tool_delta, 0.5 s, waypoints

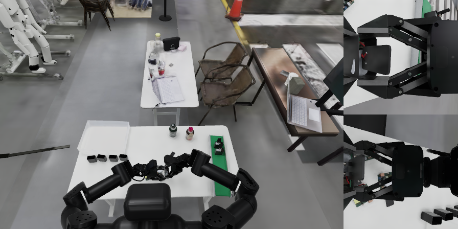R -1 1168 450, -61 79 -6, -10 0 99, 56. L -13 1203 449, 85 52 8, 10 0 -99, 55. Camera 1307, 2 78 62, 100 -3 0

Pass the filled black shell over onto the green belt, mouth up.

R500500500500500500459 L500500500500500500515
